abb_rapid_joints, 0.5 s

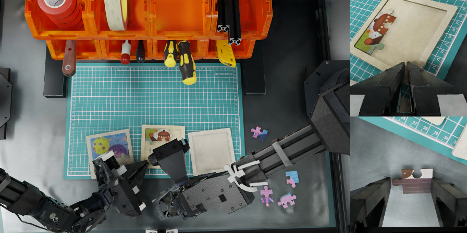R joints 29 32 -3 1 61 94, -230 -60 14, 0 -1 -100, 41 -91 1, 39. L joints -44 33 19 75 62 -118, -158 44 19, 55 -66 -52, -83 -48 -28, 0. Camera -186 -10 790, 19 -3 -98, -2 -100 3
T_ROB_R: MoveAbsJ [29.0,32.3,-3.1,0.8,61.0,94.3], vmax, fine, tool0;
T_ROB_R: g_MoveTo 38.5;
T_ROB_L: MoveAbsJ [-43.5,33.1,18.9,75.2,62.4,-118.0], vmax, fine, tool0;
T_ROB_L: g_MoveTo 0.0;

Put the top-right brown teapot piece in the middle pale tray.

T_ROB_R: MoveAbsJ [28.6,31.4,-3.1,0.4,61.8,91.5], vmax, fine, tool0;
T_ROB_R: g_MoveTo 35.0;
T_ROB_L: MoveAbsJ [-43.3,33.2,19.1,74.4,62.1,-117.7], vmax, fine, tool0;
